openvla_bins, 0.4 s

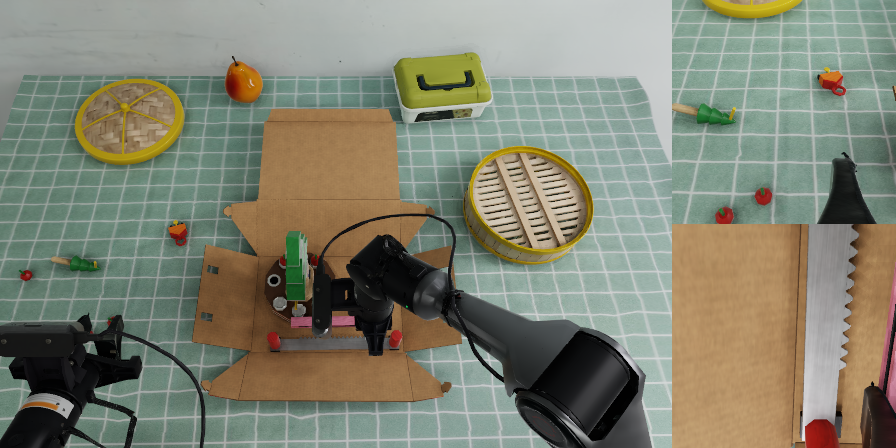R 55 154 824, 2 47 88, -2 -88 47, 15. L -304 131 664, 0 -51 86, 100 0 1, 35. Camera 851, 0 -47 -88

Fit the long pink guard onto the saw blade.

127 129 128 128 128 127 0 128 128 128 128 128 128 92
